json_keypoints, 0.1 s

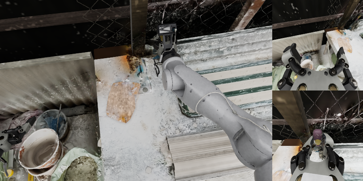R 757 -190 198, 99 0 -17, 0 -100 0, 27. L 460 354 271, 93 -24 -27, -25 -97 -1, 121. Camera 226 6 839, 41 -6 -91, -16 -99 0
{"right": {"points": [638.9, -190.3, 218.1, 757.2, -166.5, 198.1, 757.3, -213.3, 198.1]}, "left": {"points": [348.2, 382.4, 303.6, 442.5, 285.6, 270.6, 477.8, 421.7, 271.8]}}

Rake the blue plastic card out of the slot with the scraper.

{"right": {"points": [639.5, -191.3, 225.4, 757.6, -180.6, 204.7, 757.7, -200.6, 204.6]}}
